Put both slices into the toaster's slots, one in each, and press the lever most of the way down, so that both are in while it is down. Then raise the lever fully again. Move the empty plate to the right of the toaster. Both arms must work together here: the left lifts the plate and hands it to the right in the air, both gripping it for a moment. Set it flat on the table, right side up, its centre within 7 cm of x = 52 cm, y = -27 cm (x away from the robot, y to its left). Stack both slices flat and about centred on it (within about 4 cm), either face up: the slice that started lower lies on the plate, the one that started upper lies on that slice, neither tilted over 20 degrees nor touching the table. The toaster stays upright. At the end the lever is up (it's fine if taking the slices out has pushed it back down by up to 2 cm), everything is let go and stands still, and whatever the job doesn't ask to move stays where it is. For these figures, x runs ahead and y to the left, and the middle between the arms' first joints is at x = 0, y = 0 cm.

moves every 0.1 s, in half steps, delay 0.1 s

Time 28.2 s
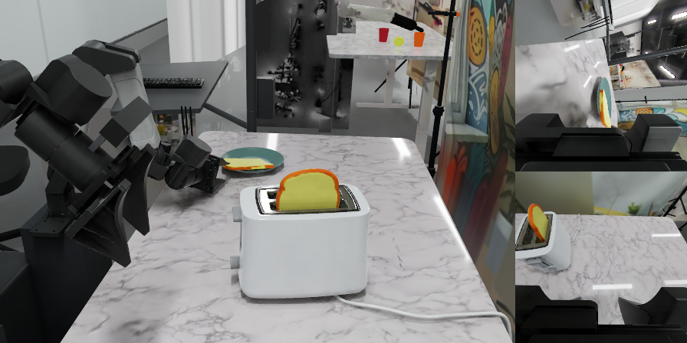C524 R462591393570571493491500400074 L481633558527523593525405517045

L500500504502498498500
L500500506502498496500
L499498510503498490500
L499492512503498486500
L506492521503500488500
L512492525503500492500
L518494530
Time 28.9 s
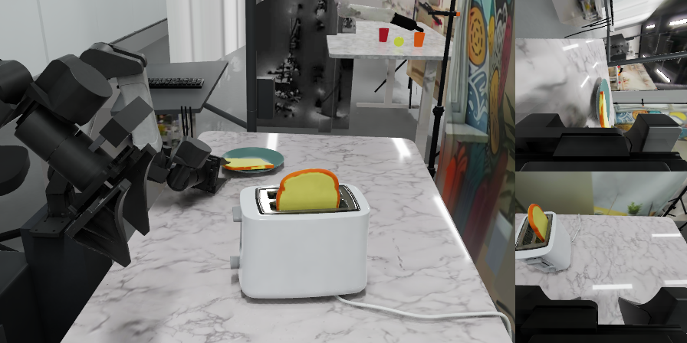C524 R462591393570571493491500400074 L482633561526521594519403517045

L524494532
L526494528
L524496524
L519496516502506502500
L515496509
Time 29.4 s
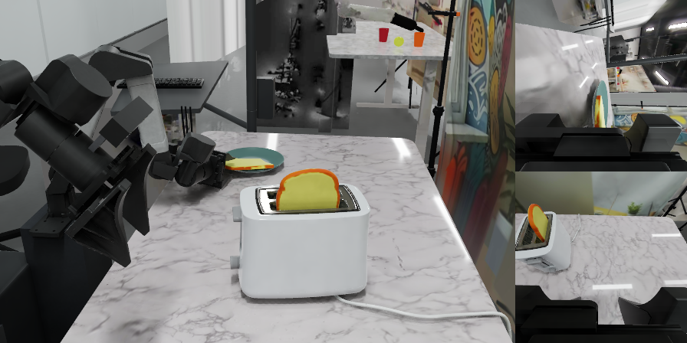C524 R462591393570571493491500400074 L485633568526521594517403517044

L512498505
L508498501
L506500498502502502479
L504502498502502502479
L502502498502500500480
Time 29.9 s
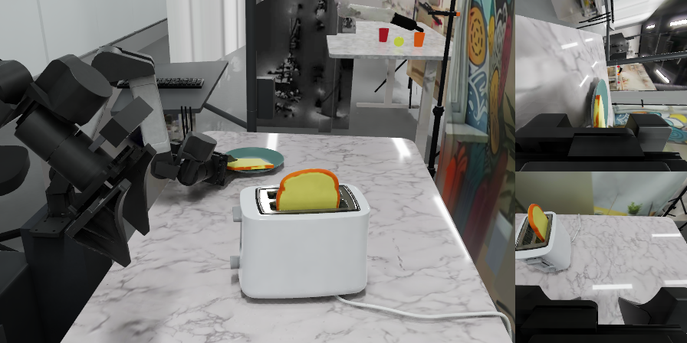C524 R462591393570571493491500400074 L487633569527521594518403517024

L502498498
L504492500502500498491
L502488500
L504484500
L504482500502500498500
L504478502
L502476502
L502474500502500498493
L502470500502500498493
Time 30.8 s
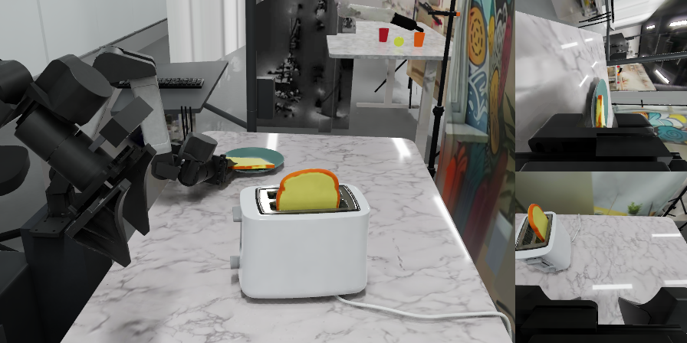C524 R462591393570571493491500400074 L487633569527521594517403517011

L502448500502500500490
L500430498502500504492
L500418498502500502492
L502414498502500500492
L498448498
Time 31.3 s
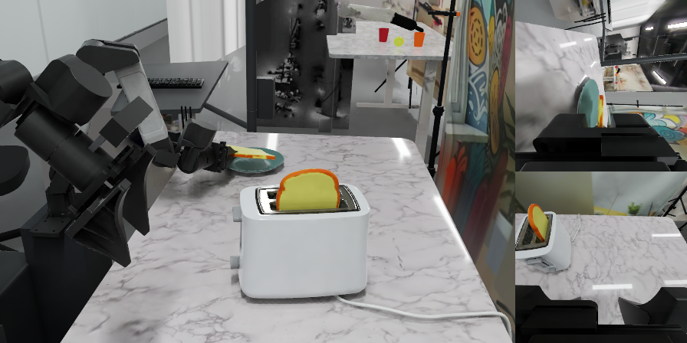C524 R462591393570571493491500400074 L488622569528520594514402516008

L494480498499500508492
L494500498499500510492
L494498498500500506492
L498490498
L500486498
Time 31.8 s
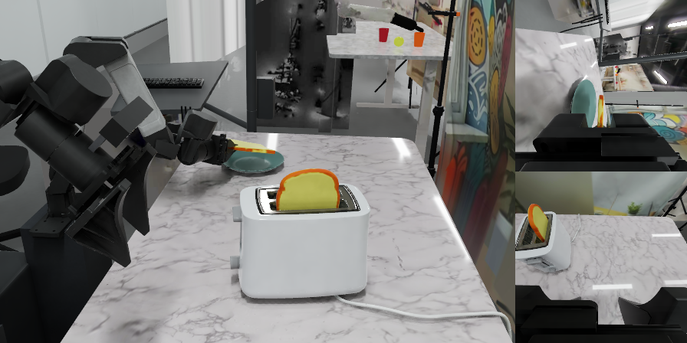C524 R462591393570571493491500400074 L488620569527521594517403517008

L500484498
L500484500
L502488500
L502494498
L500498500
